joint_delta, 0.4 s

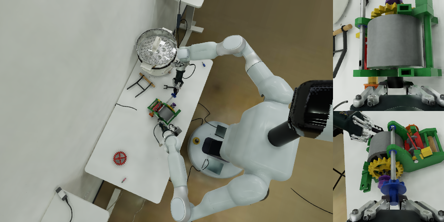R joints 12 45 -85 52 74 -9 -71, 489 -206 87, -11 79 -61, 79 -31 -53, 16. L joints 9 -48 60 -96 10 23 18, 526 20 53, 52 -46 -72, -69 27 -67, 27. Camera 390 213 1336, 9 -21 -97, -93 -37 0

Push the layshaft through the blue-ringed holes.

R501509502501502494509484 L500500500500500500500473
